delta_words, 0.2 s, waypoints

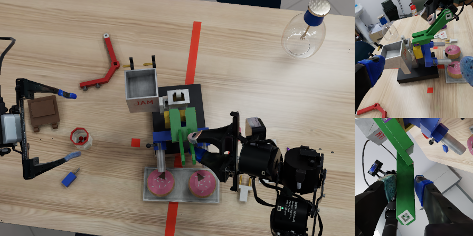R 26 727 198, -89 32 31, 7 79 -61, 20. L -173 661 213, 98 14 13, 9 30 -95, 91. Camera 895, 0 95 32, 100 0 0

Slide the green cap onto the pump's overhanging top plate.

R left 3 down 1 away 4 tipaway 0 close 14 L right 0 open 1
